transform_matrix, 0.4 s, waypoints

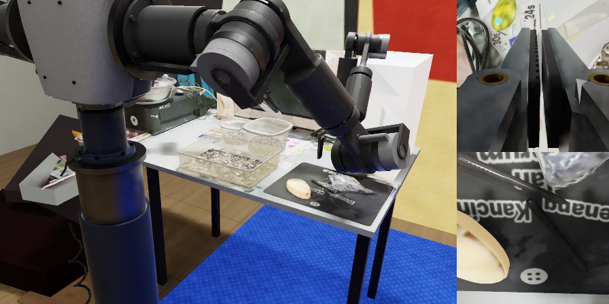R 455 -421 94, -4 2 -100, -3 -100 -2, 74. L 632 -145 170, 36 -62 -70, -68 34 -65, 2. Camera -541 -698 539, 78 50 -39, 54 -84 0
right matrix: 0.999 -0.028 -0.036 0.455 -0.028 -0.999 0.021 -0.421 -0.037 -0.020 -0.999 0.094; gripper: 0.074
left matrix: -0.640 -0.682 0.355 0.632 -0.709 0.344 -0.616 -0.145 0.297 -0.646 -0.703 0.170; gripper: 0.002

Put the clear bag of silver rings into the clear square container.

right matrix: 0.999 -0.029 -0.038 0.454 -0.028 -0.999 0.022 -0.418 -0.039 -0.021 -0.999 0.093
left matrix: -0.644 -0.680 0.350 0.636 -0.706 0.353 -0.614 -0.153 0.295 -0.643 -0.707 0.136; gripper: 0.000
